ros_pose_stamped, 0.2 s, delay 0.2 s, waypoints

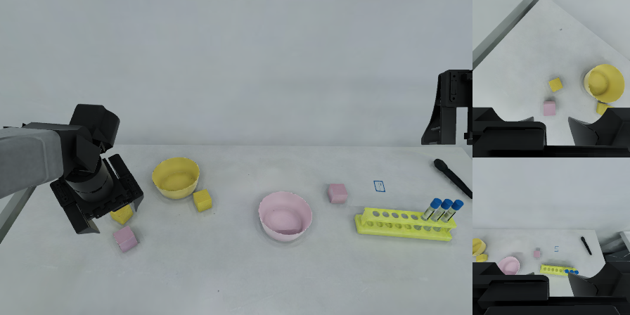R 338 -298 283, 74 0 -67, 0 -100 0, 73. L 317 282 98, 37 20 -91, 60 -80 7, 74. Camera -18 55 586, 72 -2 -69, -1 -100 1
right_pose: {position: {x: 0.3384, y: -0.2978, z: 0.2827}, orientation: {x: 0.913, y: 0.001, z: 0.408, w: 0.001}}
right_gripper: {position: 0.0734}
left_pose: {position: {x: 0.3172, y: 0.2817, z: 0.0984}, orientation: {x: -0.923, y: -0.318, z: -0.212, w: 0.033}}
left_gripper: {position: 0.0739}

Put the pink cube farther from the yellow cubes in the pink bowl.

left_pose: {position: {x: 0.3097, y: 0.2834, z: 0.0865}, orientation: {x: -0.925, y: -0.322, z: -0.196, w: 0.042}}
